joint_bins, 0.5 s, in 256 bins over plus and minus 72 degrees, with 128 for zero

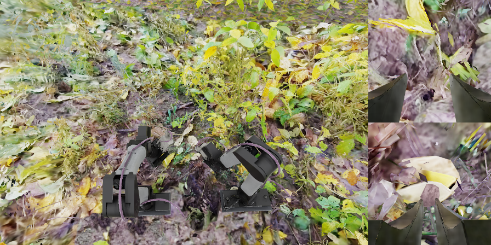R joints 38 94 21 4 8 -7, 188 -118 297, 36 11 -93, 65 -74 17, 14. L joints -3 70 34 -39 21 51, 203 185 404, 23 -38 -90, -84 -55 2, 53. Camera -177 37 1361, 53 0 -85, -4 -100 -3

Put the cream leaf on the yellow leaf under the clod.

128 128 128 127 128 127 42 128 128 128 128 128 128 157
